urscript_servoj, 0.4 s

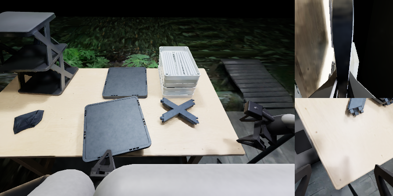R joints -38 106 -71 -126 29 -3 -23, 344 -291 130, 35 45 -82, 88 -45 13, 90. L joints 51 87 -32 -148 135 -51 -61, 282 194 66, 100 -2 0, 0 1 100, 11. Torso joints 630. Base. Camera 61 61 590, 69 -1 -72, 0 -100 1
servoj([-0.6660, 1.8448, -1.2305, -2.1928, 0.5135, -0.0585, -0.4093]) # right
rq_move(1) # right
servoj([0.8859, 1.5263, -0.5576, -2.5886, 2.3506, -0.8979, -1.0694]) # left
rq_move(223) # left
set_torso([0.630])
set_base([0.000, 0.000, 0.0000])

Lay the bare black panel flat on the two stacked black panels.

rq_move(0) # right
servoj([0.8596, 1.5263, -0.5831, -2.5839, 2.3499, -0.9001, -1.0736]) # left
rq_move(255) # left
set_base([0.000, 0.000, -0.0002])
